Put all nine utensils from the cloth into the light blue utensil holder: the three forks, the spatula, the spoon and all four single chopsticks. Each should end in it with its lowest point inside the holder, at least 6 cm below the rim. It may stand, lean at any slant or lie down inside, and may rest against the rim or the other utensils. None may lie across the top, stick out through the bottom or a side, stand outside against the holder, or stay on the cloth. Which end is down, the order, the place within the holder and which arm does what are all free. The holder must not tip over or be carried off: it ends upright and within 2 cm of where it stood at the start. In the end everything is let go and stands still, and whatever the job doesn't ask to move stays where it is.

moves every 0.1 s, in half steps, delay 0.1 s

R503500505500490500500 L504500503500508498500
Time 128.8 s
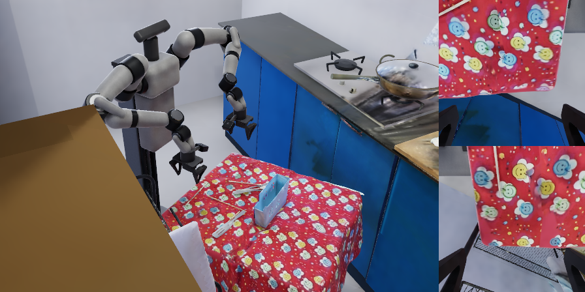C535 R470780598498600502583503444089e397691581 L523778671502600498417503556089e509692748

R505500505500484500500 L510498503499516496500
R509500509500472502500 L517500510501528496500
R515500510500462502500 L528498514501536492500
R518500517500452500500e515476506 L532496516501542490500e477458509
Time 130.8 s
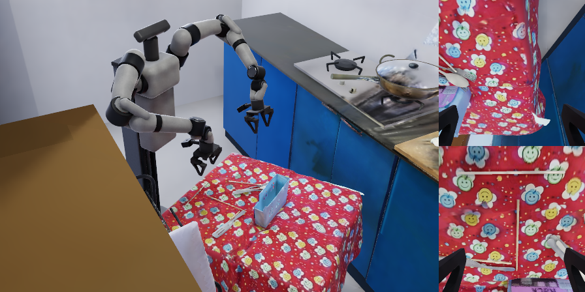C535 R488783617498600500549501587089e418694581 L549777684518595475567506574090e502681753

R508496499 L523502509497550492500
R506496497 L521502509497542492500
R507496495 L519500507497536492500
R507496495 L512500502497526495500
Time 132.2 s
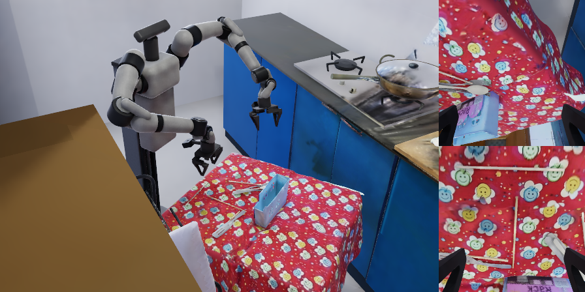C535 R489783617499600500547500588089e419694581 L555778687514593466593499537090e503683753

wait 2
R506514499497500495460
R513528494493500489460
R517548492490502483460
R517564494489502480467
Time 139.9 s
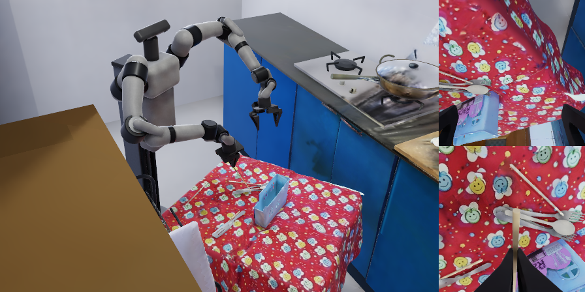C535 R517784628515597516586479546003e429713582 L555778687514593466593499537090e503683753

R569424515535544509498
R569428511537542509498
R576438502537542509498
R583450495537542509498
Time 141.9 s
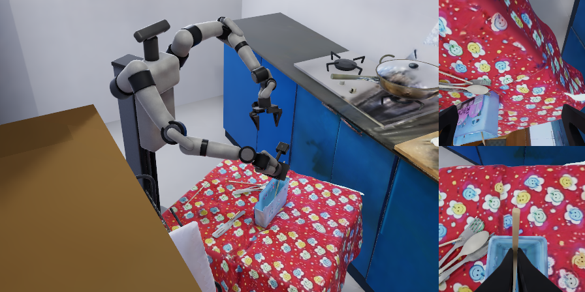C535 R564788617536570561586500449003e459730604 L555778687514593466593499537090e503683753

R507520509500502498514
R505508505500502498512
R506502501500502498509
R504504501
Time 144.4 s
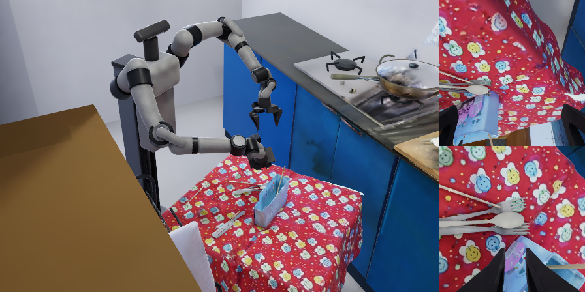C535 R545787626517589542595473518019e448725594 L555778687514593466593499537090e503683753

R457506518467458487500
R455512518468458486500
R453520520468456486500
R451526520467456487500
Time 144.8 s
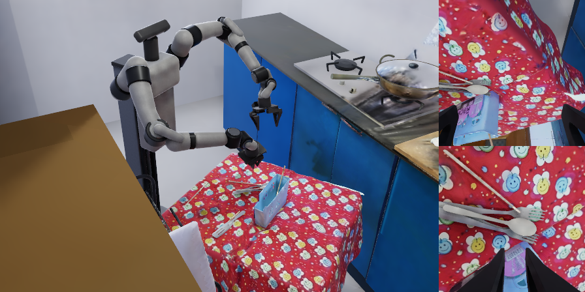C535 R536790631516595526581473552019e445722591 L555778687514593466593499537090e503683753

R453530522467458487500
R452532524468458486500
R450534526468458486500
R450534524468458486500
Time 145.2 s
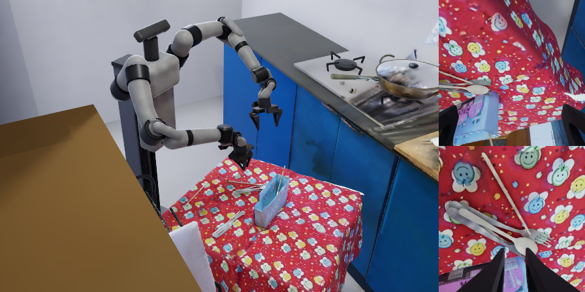C535 R527797637520598509557481580019e443720590 L555778687514593466593499537090e503683753

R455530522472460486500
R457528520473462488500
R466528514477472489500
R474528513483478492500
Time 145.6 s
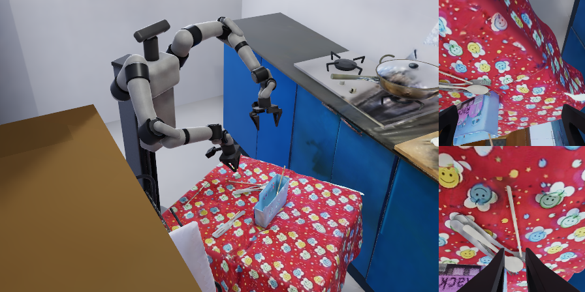C535 R518804642529596496530495595019e441720590 L555778687514593466593499537090e503683753

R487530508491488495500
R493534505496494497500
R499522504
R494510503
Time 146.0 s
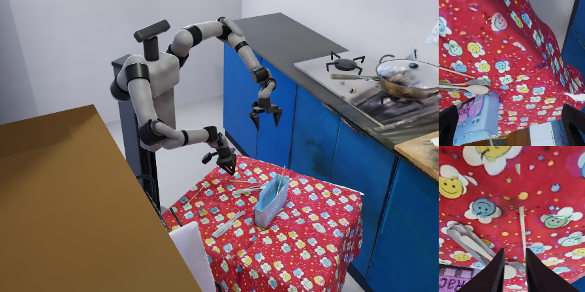C535 R515809643533594492522500598019e442721591 L555778687514593466593499537090e503683753

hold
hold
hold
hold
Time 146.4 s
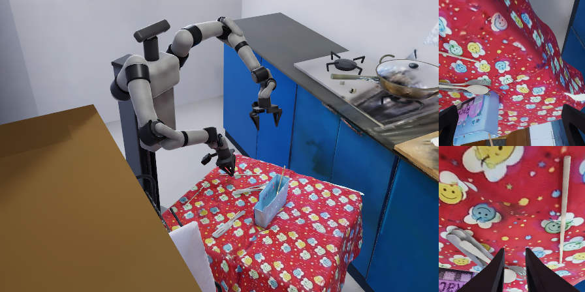C535 R515810643533594492522500598019e442721591 L555778687514593466593499537090e503683753

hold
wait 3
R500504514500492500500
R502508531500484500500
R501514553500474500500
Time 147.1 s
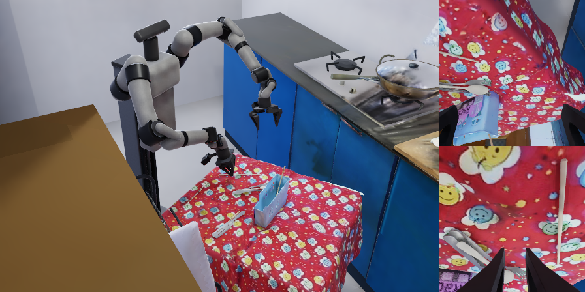C535 R515810645534594493519500598019e442722592 L555778687514593466593499537090e503683753

R502516559500468500500
R501520553500474502500
R503522537500482500500
R499532520500490500500
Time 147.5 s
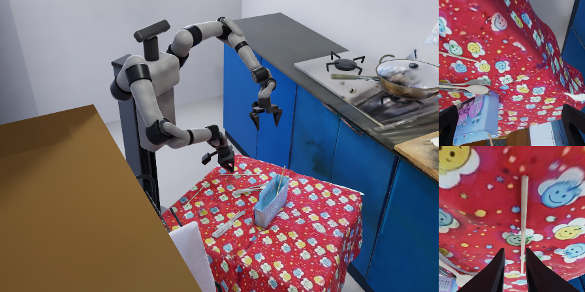C535 R516813655535594499501501600019e447724596 L555778687514593466593499537090e503683753

R495542505
R498532502
R497520504
R501510504
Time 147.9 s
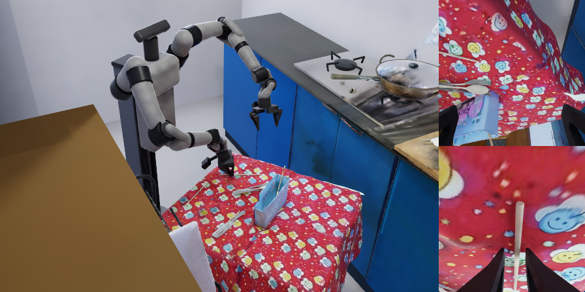C535 R515820656534594500498501600019e449727598 L555778687514593466593499537090e503683753

R500510502
R500510500500500502482
R500508500502500502482
R499508490498502502494
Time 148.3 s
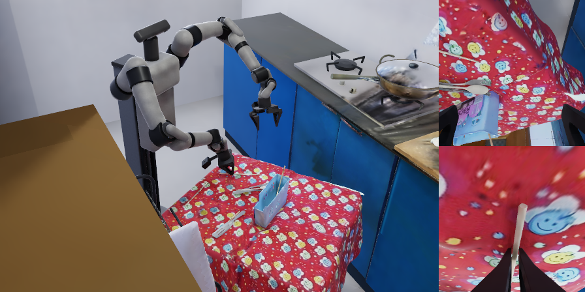C535 R515820658534594501497500600005e449728599 L555778687514593466593499537090e503683753

R500506488
R498506486
R498506488
R499494490
R499480490
R497466492
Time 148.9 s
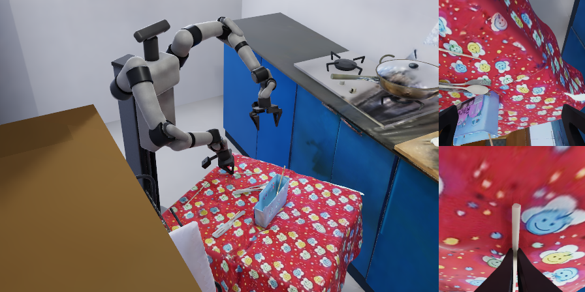C535 R515820659534594502497499600003e449727599 L555778687514593466593499537090e503683753

R502458488
R502464486
R504472486
R500488486
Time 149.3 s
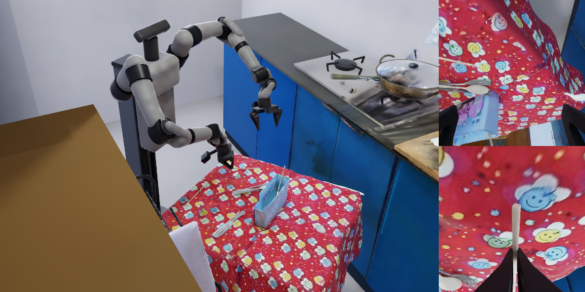C535 R515813659534594502497499600003e449724597 L555778687514593466593499537090e503683753

R500496488
R500500488
R501498490
R501498490
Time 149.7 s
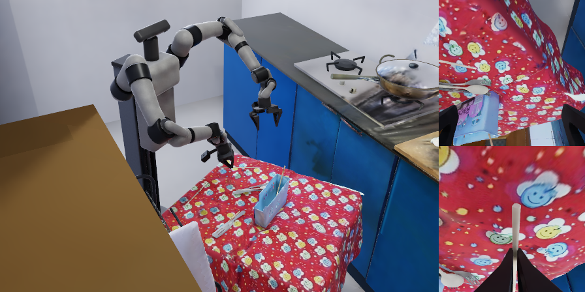C535 R515812658534594502497499600003e449723597 L555778687514593466593499537090e503683753

R501498492
R501500496
hold
hold
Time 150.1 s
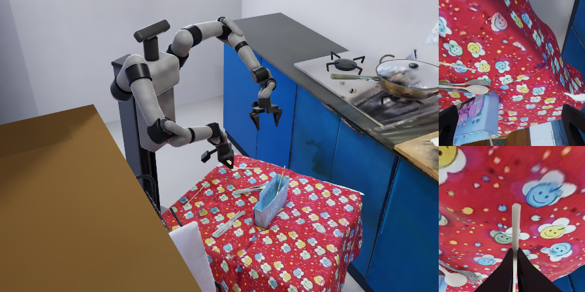C535 R515812657533594501498500600003e448722596 L555778687514593466593499537090e503683753

hold
R500490502504508503498
R497480504509514505497
R499464506515526508497
R499458504518536513498
R505446505522542513497
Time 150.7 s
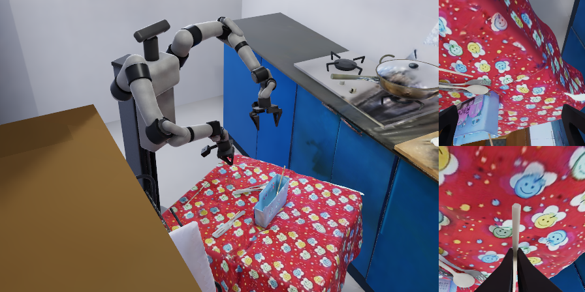C535 R515805659527596505515491598003e447721594 L555778687514593466593499537090e503683753

R507440505526546516497
R512436502526548518497
R514436498526548518497
R519436494528546516497
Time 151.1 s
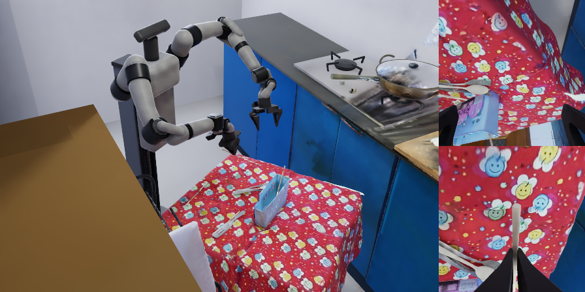C535 R517792659520597513545479587003e444720592 L555778687514593466593499537089e503683753

R523436491528546516497
R526438483526548518497
R528436484526548518497
R537440477528546516497
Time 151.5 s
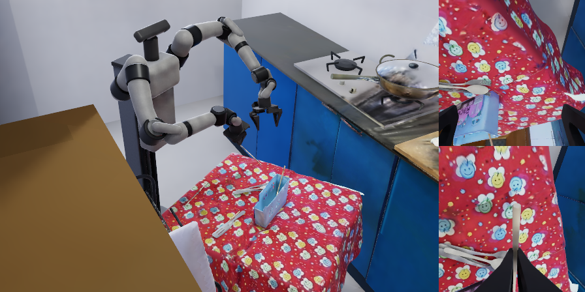C535 R523777657516595527574471561003e442720589 L555778687514593466593499537089e503683753

R542446469528546516497
R552460459528548518497
R561470452528548518497
R568476449528548516497
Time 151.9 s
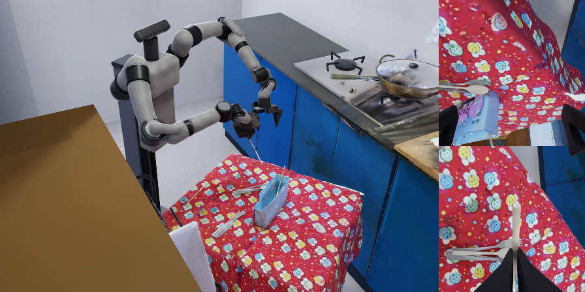C535 R536765647518589541594472521003e443720589 L555778687514593466593499537089e503683753

R569476451530546516497
R570482443530546516498
R571484437530548516497
R567486434530546514498
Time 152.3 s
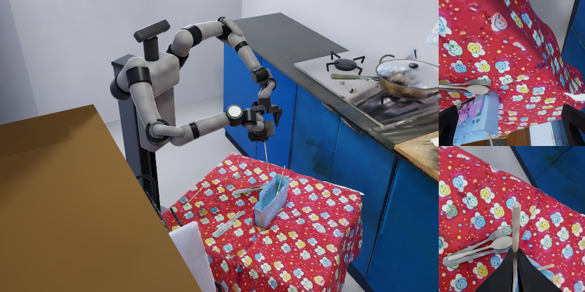C535 R549760635524583550597480487003e447722592 L555778687514593466593499537089e503683753

R566488432528544514497
R555498439524538513497
R545502452521532511498
R530528472515520506497
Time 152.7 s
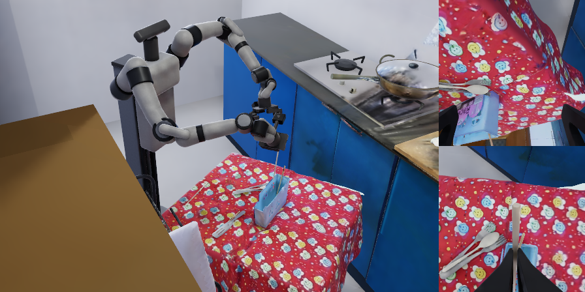C535 R561758619533576556589494455003e453723596 L555778687514593466593499537089e503683753

R520552485510514503498
R511580495504506503497
R506600501
R503606505
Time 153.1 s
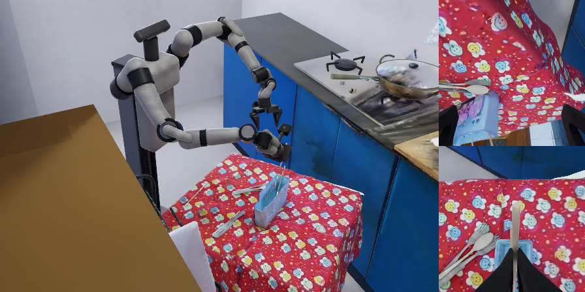C535 R564769615535573558586499449003e456725599 L555778687514593466593499537089e503683753

R503600506
R505582507
R505566507
R507546507
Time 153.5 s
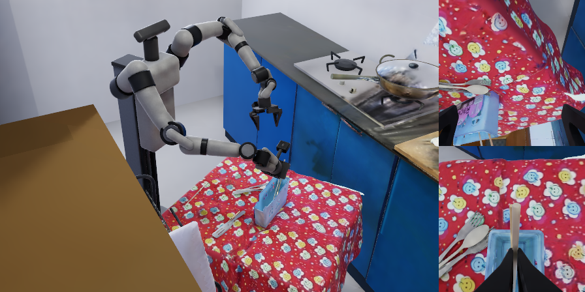C535 R563787615535574558586500449003e458730603 L555778687514593466593499537089e503683753

R505536507
R505520507500502498514
R505510507500502498512
R505504505498502498509
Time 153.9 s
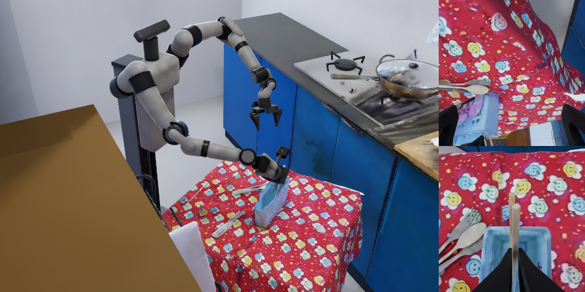C535 R564792615535573559586500449010e460731606 L555778687514593466593499537089e503683753

R506504503
R504504503
R502506502
R501504504
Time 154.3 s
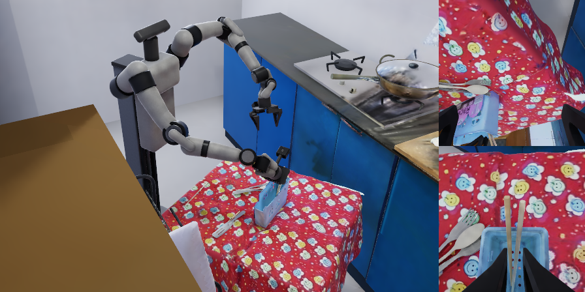C535 R564792615536573558585499448014e460731606 L555778687514593466593499537089e503683753

R501502504
hold
hold
hold
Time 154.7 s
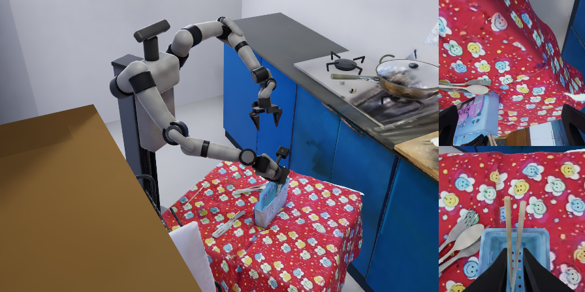C535 R564793616536573558585499448014e460731606 L555778687514593466593499537089e503683753

R495484491
R488468482
R479462475498494500500
R470470466494488501500
R470482480488478500506
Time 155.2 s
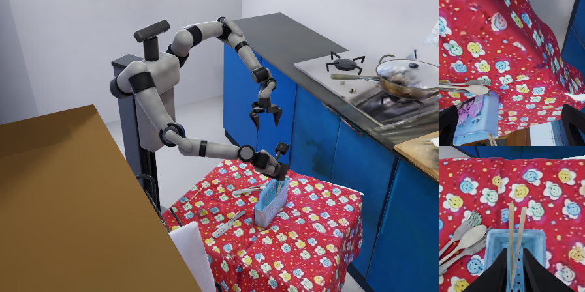C535 R563787614536573558587497450014e457731603 L555778687514593466593499537089e503683753

R474490497484470496506
R471500506478460495500
R465502503475454495500
R466500501475452495500
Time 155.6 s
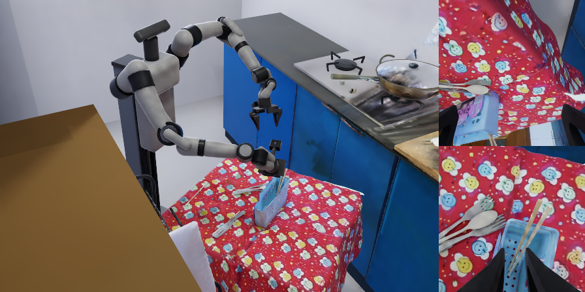C535 R557785616524580555597487477019e456728600 L555778687514593466593499537089e503683753

R464502499474452497500
R462506499472452496500
R462504499472452496500
R462504497472452496500
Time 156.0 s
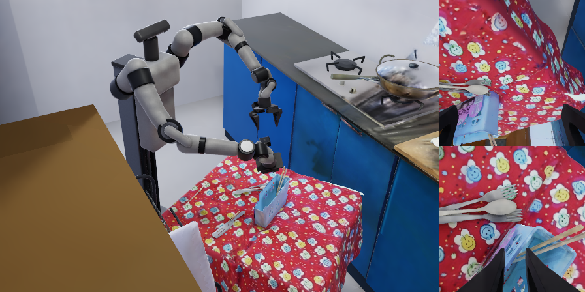C535 R551786618510589545597481515019e456725600 L555778687514593466593499537089e503683753

R466502497473452494500
R466502501473450494500e503468492
R464502499471450494500e501466492
R470502496471454492500
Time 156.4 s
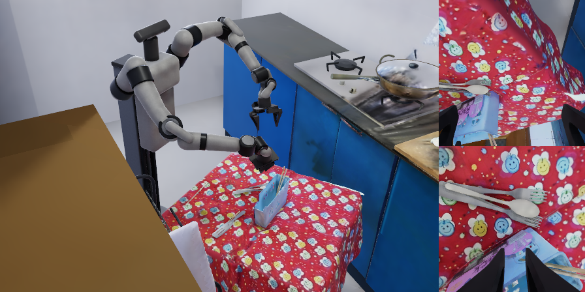C535 R544788621501595532586483548019e457722599 L555778687514593466593499537089e503683753

R471508494473454490500
R467516502475452493500
R466520501475452493500
R466524501475452491500
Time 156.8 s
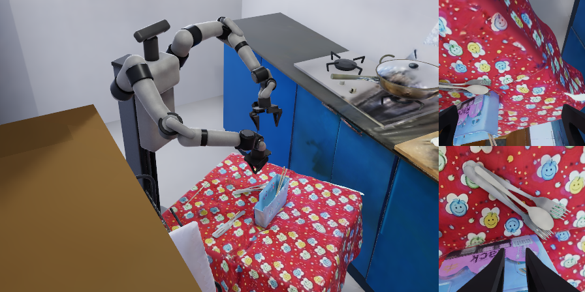C535 R538790622500599513562490577019e456719598 L555778687514593466593499537089e503683753

R466528501473452492500
R463530503473454492500
R463530505475452493500
R463530505477452493500e487498492
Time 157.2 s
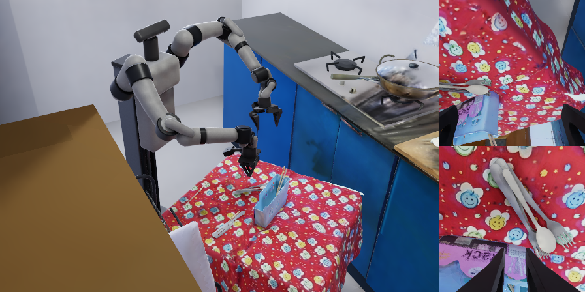C535 R531796625507599492526505596019e454720597 L555778687514593466593499537089e503683753

R461534503475454493500
R464530501476456495500
R471524502478460495500
R476526499482468496500
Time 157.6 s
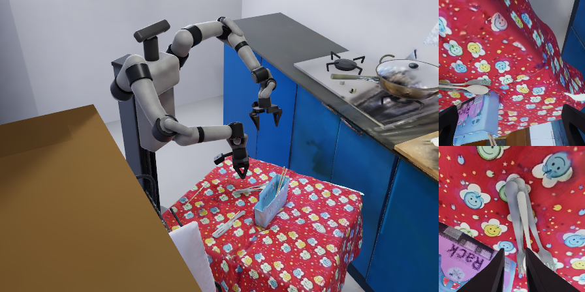C535 R526801627516597481498520598019e452721596 L555778687514593466593499537089e503683753

R473534502488474498500
R483536494492488499500
R489538494496496501500
R493526495
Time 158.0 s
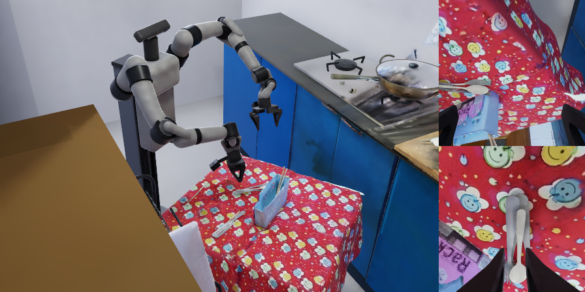C535 R522808628522595476483528594019e450724597 L555778687514593466593499537089e503683753

R495512493
hold
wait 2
R503516496
R503532494
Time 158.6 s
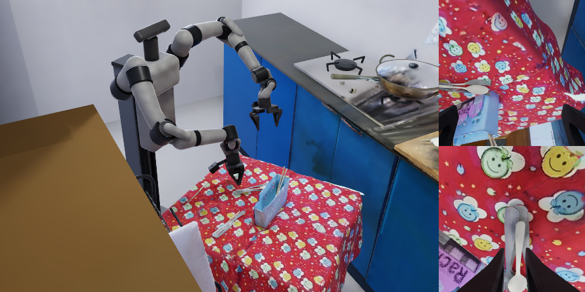C535 R522810627522594475483529594019e450726597 L555778687514593466593499537089e503683753

R499540496
R496538499
R498528502
R498520502
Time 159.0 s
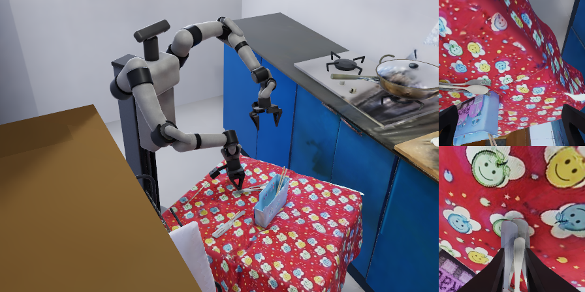C535 R522817626521595475483528594019e451728599 L555778687514593466593499537089e503683753

R500512500
R498510502
R498508500500500500482
R498506500500500500482
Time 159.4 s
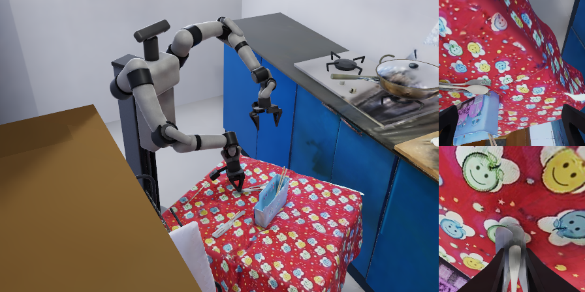C535 R522818626521595475483528594014e451729600 L555778687514593466593499537089e503683753

R496504499500500500492
R496506499500500500492
R496506499500500502492
R494492499
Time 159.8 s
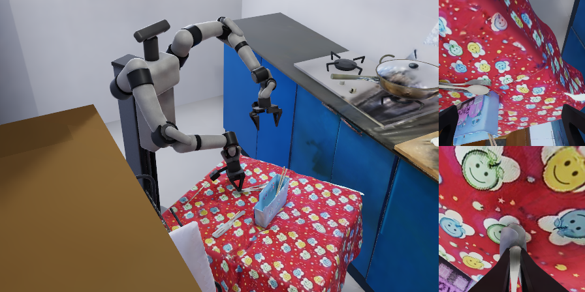C535 R523819626522594475483529594009e451729600 L555778687514593466593499537089e503683753

R492480501
R492464501
R493456491
R496458485
